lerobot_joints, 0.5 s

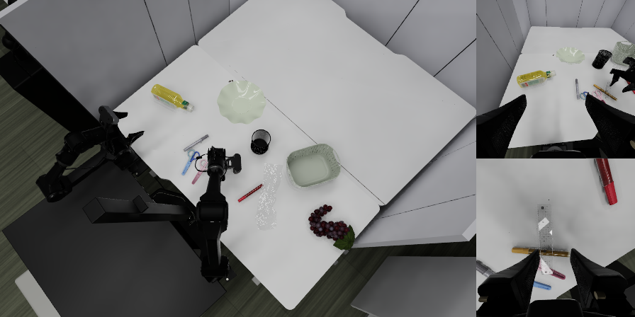R joints 50 121 -80 1 58 85, 252 -19 64, -2 -3 -100, -62 -79 4, 52. L joints -3 -2 -27 1 64 -2, 100 308 250, 85 -2 -53, 0 -100 3, 100. Camera 77 -315 1392, 20 21 -96, 75 -66 1
{"right_j1.pos": 50.2, "right_j2.pos": 120.6, "right_j3.pos": -80.0, "right_j4.pos": 1.5, "right_j5.pos": 57.6, "right_j6.pos": 84.8, "right_grip.pos": 52, "left_j1.pos": -2.9, "left_j2.pos": -1.7, "left_j3.pos": -27.2, "left_j4.pos": 0.5, "left_j5.pos": 64.5, "left_j6.pos": -2.4, "left_grip.pos": 100}

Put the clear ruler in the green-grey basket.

{"right_j1.pos": 50.5, "right_j2.pos": 123.2, "right_j3.pos": -82.6, "right_j4.pos": 2.2, "right_j5.pos": 56.9, "right_j6.pos": 87.9, "right_grip.pos": 51, "left_j1.pos": -2.9, "left_j2.pos": -1.7, "left_j3.pos": -27.2, "left_j4.pos": 0.5, "left_j5.pos": 64.5, "left_j6.pos": -2.4, "left_grip.pos": 100}
